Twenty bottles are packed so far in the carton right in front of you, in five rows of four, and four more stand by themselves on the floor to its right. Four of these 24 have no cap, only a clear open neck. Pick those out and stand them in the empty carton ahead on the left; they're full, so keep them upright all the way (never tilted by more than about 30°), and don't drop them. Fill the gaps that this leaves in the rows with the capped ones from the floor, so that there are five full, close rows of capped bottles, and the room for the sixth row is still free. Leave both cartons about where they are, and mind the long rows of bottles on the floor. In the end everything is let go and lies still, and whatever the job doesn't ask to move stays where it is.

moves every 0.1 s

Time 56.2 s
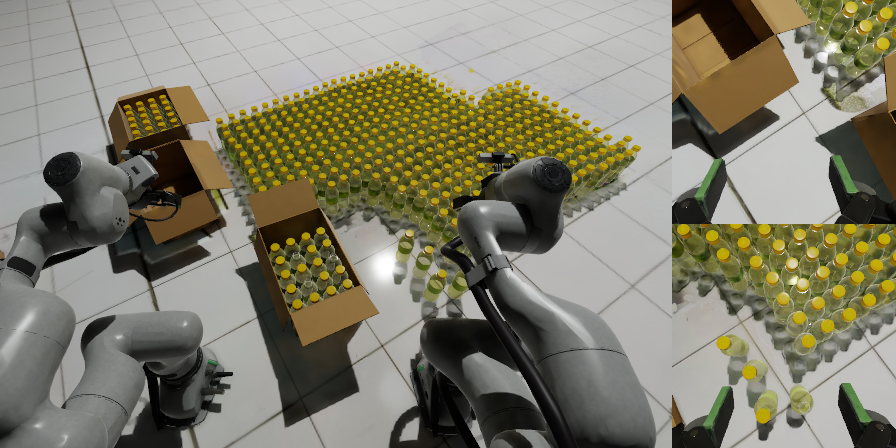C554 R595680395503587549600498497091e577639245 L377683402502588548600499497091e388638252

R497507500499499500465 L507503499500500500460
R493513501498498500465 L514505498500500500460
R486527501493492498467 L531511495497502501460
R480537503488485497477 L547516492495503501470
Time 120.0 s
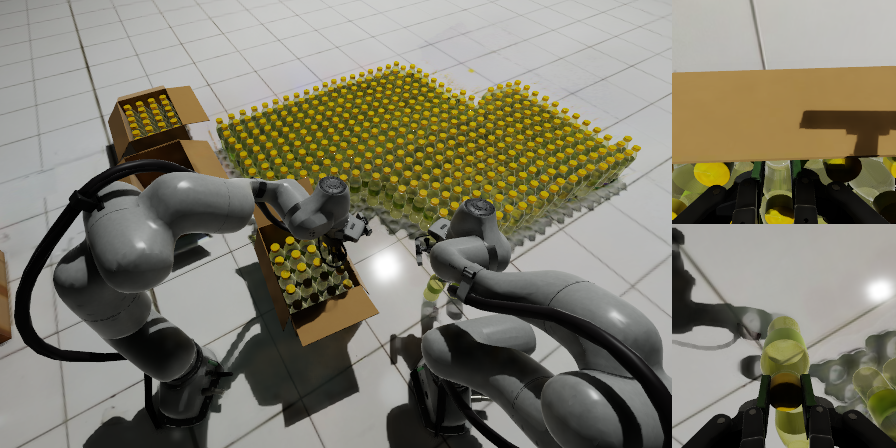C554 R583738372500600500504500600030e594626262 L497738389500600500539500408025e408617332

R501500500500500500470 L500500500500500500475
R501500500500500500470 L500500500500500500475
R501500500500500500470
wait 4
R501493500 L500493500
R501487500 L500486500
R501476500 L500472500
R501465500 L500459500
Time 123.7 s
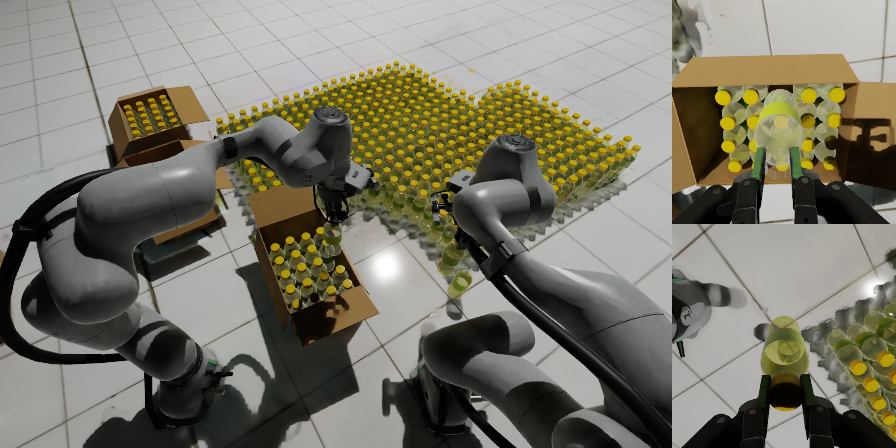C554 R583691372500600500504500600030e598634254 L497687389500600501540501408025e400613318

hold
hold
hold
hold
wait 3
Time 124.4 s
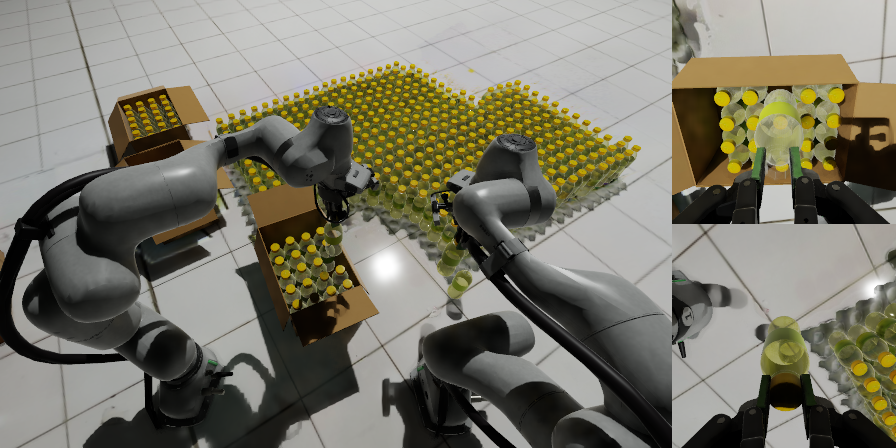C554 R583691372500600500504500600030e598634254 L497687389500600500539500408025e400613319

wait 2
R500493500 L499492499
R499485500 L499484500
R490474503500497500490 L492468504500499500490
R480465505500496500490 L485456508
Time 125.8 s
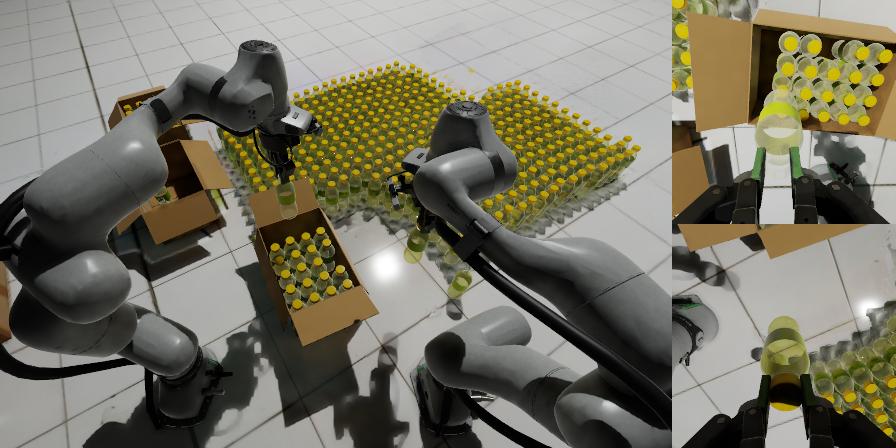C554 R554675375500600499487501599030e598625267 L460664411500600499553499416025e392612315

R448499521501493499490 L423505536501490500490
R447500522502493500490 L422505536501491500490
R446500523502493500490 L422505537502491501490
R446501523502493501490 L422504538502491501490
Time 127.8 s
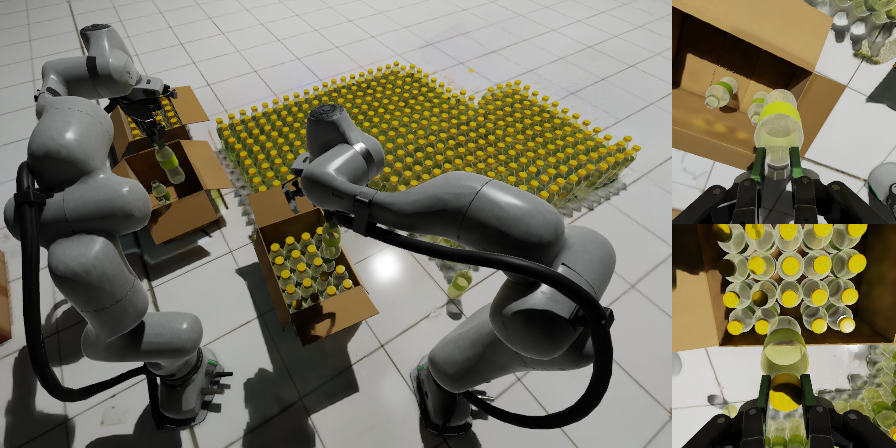C554 R495686387502600497461503592030e577612302 L356679461501600497583498445025e382620347

R501501506503501502490 L493527513
R501501506503500502490 L497521508
R501501506503500502490 L499514504
R501501506503500502490 L499509502
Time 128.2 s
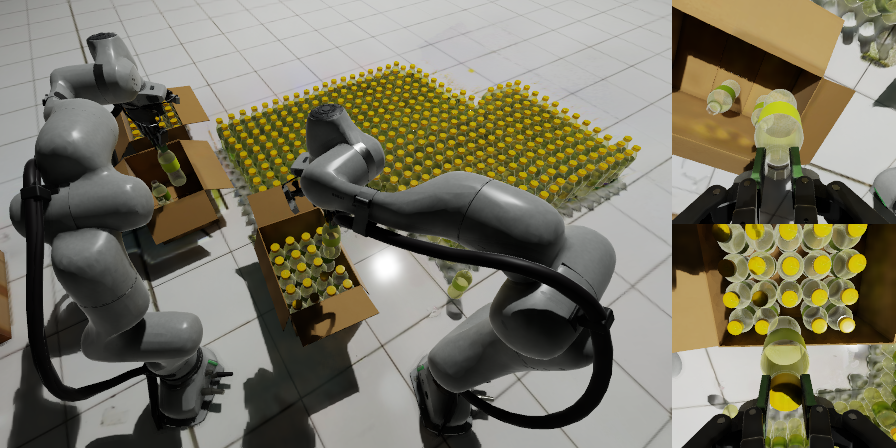C554 R495686387502600497461503592030e577612302 L355685464500600497584498445025e381621349

R501501506503500502490 L499506501503500500490
R501501506503500502490 L499505501503500500490
R503502505503500501490 L500504500
R504502503 L500502499
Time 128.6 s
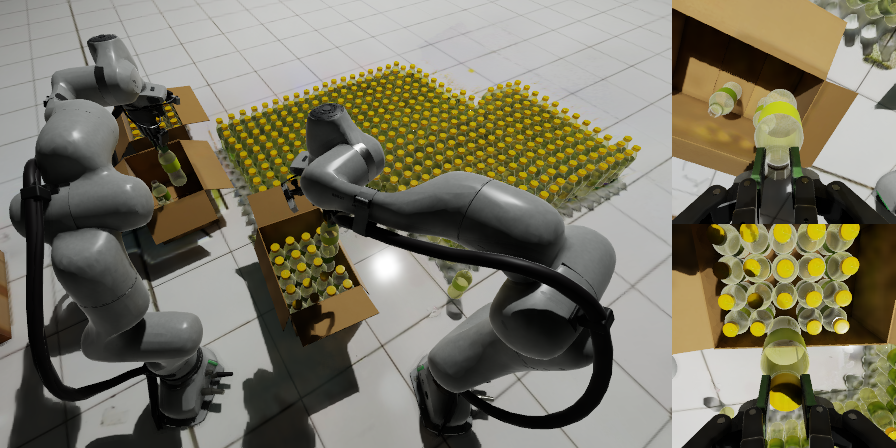C554 R494685388500600499461501592030e577612302 L355686465500600498584499445025e381621349

R505503502 L500501498
R506502501 L500501498
R506502501 L500501498
R506502501 L500501498
R506502501 L500501498
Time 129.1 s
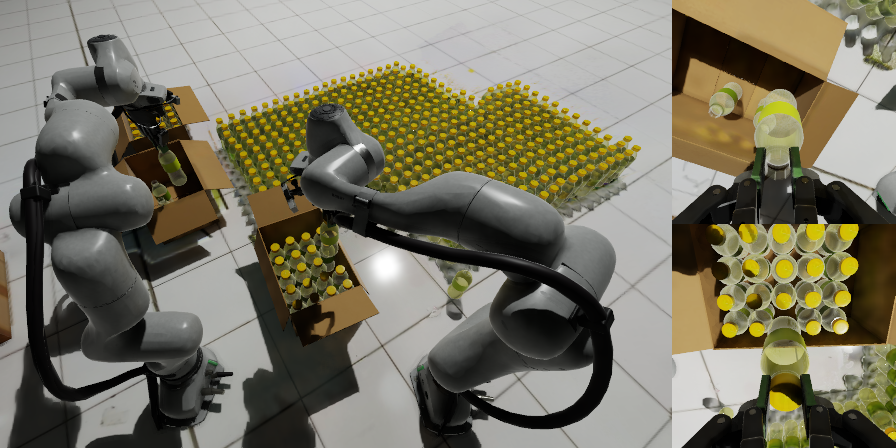C554 R494685388500600499461501592030e577612302 L355686465500600499584499445025e381621349

R506502501 L500501498
R506501501 L500500497
R506500501 L501500497
R505499501
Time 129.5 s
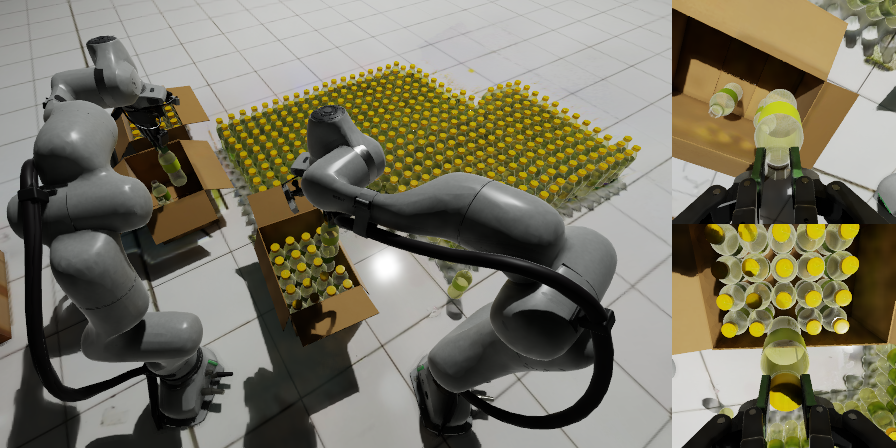C554 R494686388500600499461501592030e577612302 L355686464501600500584499445025e381620348

R504499501
R504499501
R504499501
R503500501
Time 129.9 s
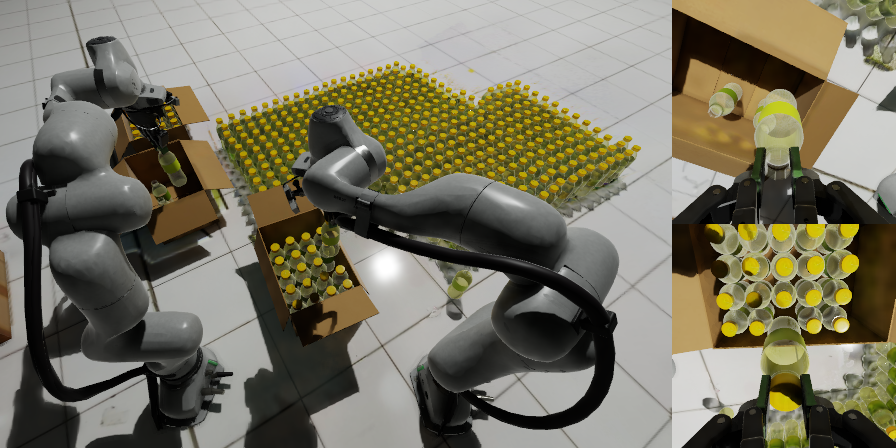C554 R495686388500600499462500592030e578612301 L355686464501600500584499445025e382620347

R502500501
R502500501
R502500502
R502500502
R502500502
R502500501
R501500501
R501499501
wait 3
R501507502 L498508501
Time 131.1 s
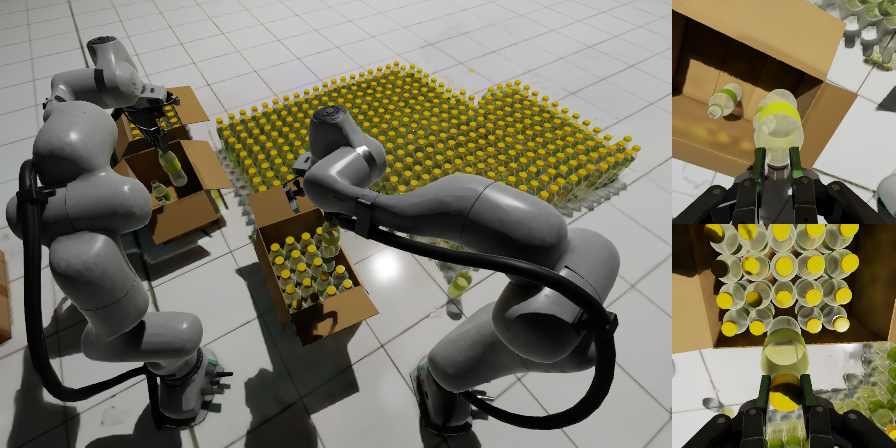C554 R495686388500600500462500592030e578612301 L355686464501600500584499445025e382620347

R500514502 L498516501
R501522502 L497530502
R502528502 L497541502
R502524501 L497537502
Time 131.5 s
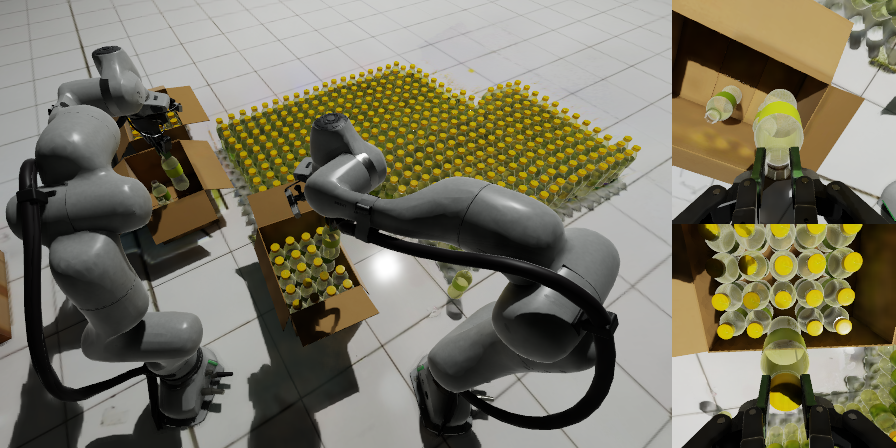C554 R496691388499600500462500592030e578612301 L355693464500600500584500445025e382620347

R502524502 L498541502
R502525503 L498543503
R502522503 L498537503
R502524503 L499541503
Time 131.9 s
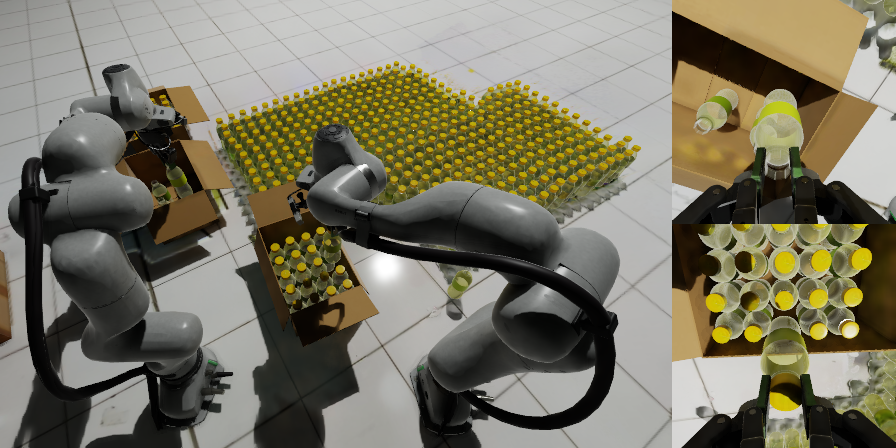C554 R496698388499600500462500592030e578612301 L354705464500600500584500446025e382621349

R501526503 L500543503
R500523504 L500538503
R500526503 L501541503
R499528503 L501543504
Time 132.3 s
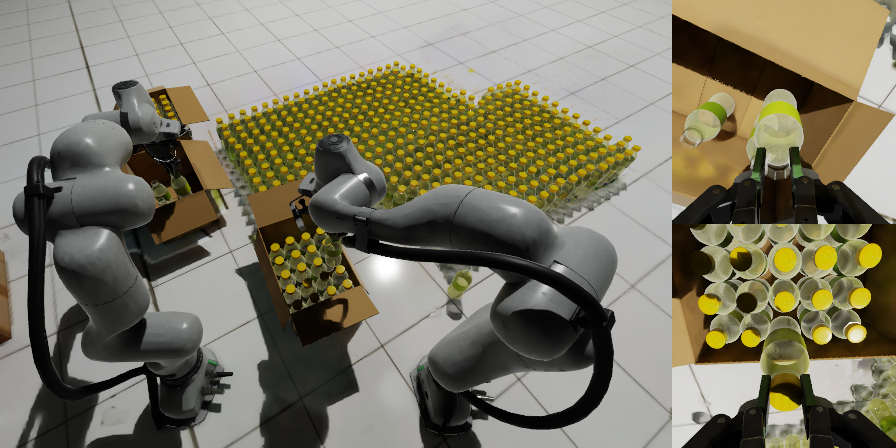C554 R497704388499600500462499592030e577612302 L354717464499600500584501445025e382622351

R499525503 L502538504
R498533503 L502540504
R498541502 L502542504
R498534502 L502531504
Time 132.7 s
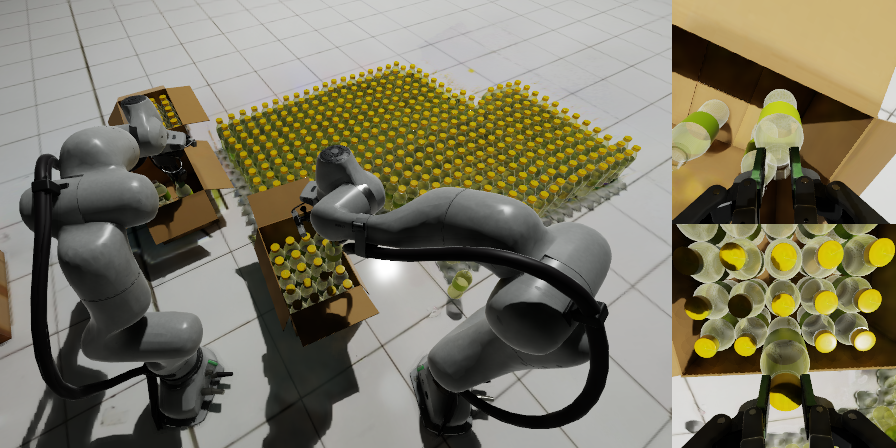C554 R497713389499600500462499592030e576612304 L354728464499600500584501445025e382623354

R498539501 L501527504
R497539501 L501521504
R497533501 L501515504
R498532501 L501514504
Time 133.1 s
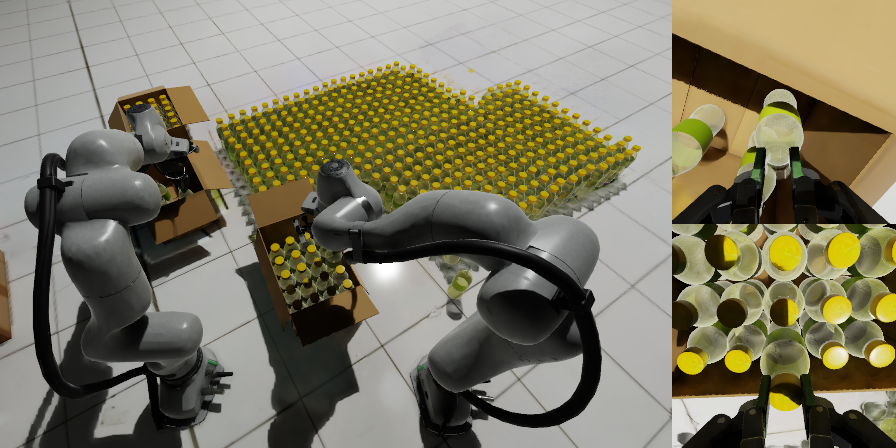C554 R497723389499600500461499592030e574612307 L354734464499600500584501445025e382625356

R497529501 L501512504
R498527501 L501512504
R497522500 L501510504
R497519501 L501508504
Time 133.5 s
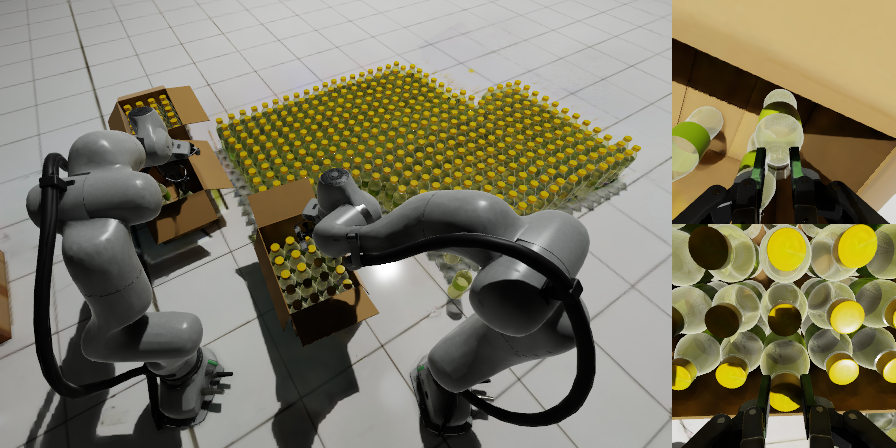C554 R497730389499600500461499592030e572612310 L354737464499600500584501445025e382625357

R497516501 L501505504
R498515501 L501504504
R498513500 L501503504
R498513500 L500502504
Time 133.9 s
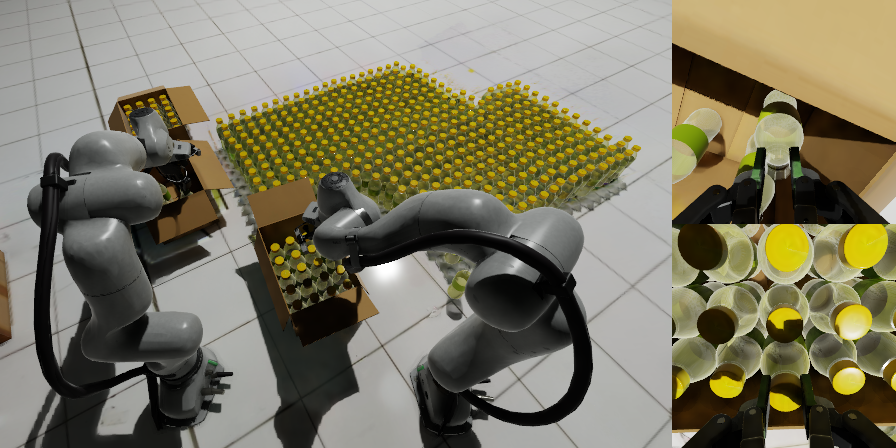C554 R497733389499600500461500592030e570613312 L354737464499600500584500445025e382625357

R498513500 L500502504
R498513501 L499502504
R498511501 L499501504
R498508501 L498501504
